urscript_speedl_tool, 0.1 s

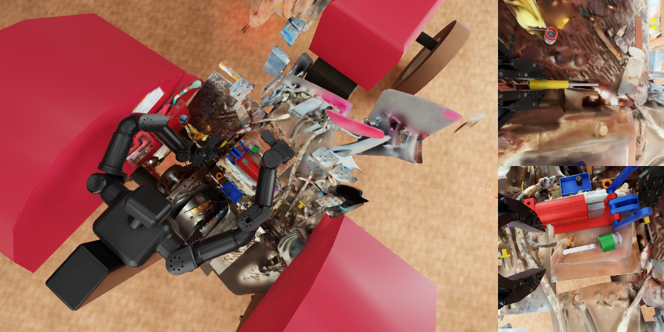R 139 1345 228, -4 100 -6, 78 6 62, 65. L -177 1554 352, 33 86 38, 76 0 -65, 16. Camera 1586, 0 99 15, 100 0 0

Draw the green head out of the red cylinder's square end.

speedl(in_tool([0.000, 0.000, 0.000, 0.00, 0.00, 0.00]), a=5) # right
rq_move(92) # right
speedl(in_tool([-0.012, 0.001, 0.017, 0.00, 0.00, 0.00]), a=5) # left
rq_move(255) # left
